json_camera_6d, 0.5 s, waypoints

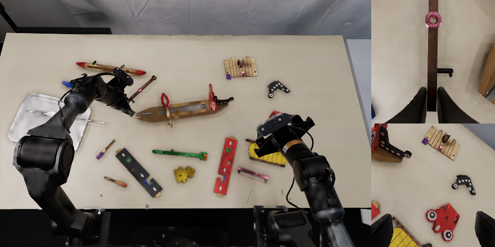R 251 7 770, -6 -43 90, 81 -55 -21, 80. L -217 -75 956, 20 11 97, 75 63 -22, 8. Camera 933, 2 -34 -94
{"right": {"position": [0.251, 0.007, 0.770], "rotation": [-0.582, -0.717, -0.383, 0.811, -0.548, -0.207], "gripper": 0.080}, "left": {"position": [-0.217, -0.075, 0.956], "rotation": [0.636, -0.771, -0.039, 0.746, 0.627, -0.224], "gripper": 0.008}}

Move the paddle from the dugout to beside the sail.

{"right": {"position": [0.226, -0.018, 0.776], "rotation": [-0.831, -0.481, -0.279, 0.551, -0.780, -0.298], "gripper": 0.070}, "left": {"position": [-0.255, -0.063, 0.975], "rotation": [0.687, -0.724, -0.064, 0.695, 0.680, -0.234], "gripper": 0.000}}
